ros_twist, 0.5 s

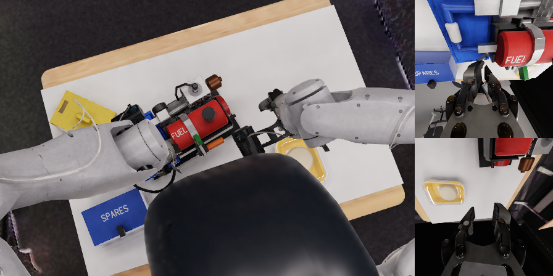R 356 -199 193, 27 7 -96, 93 23 28, 40. L 337 51 139, 4 -17 -98, 23 -96 18, 0. Camera 140 21 1270, 19 -6 -98, -29 -96 0

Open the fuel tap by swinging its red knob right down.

right_twist: {linear: {x: 0.000, y: 0.000, z: 0.000}, angular: {x: 0.00, y: 0.00, z: 0.00}}
right_gripper: {position: 0.040}
left_twist: {linear: {x: -0.007, y: 0.023, z: -0.044}, angular: {x: 0.00, y: 0.00, z: 0.00}}
left_gripper: {position: 0.000}
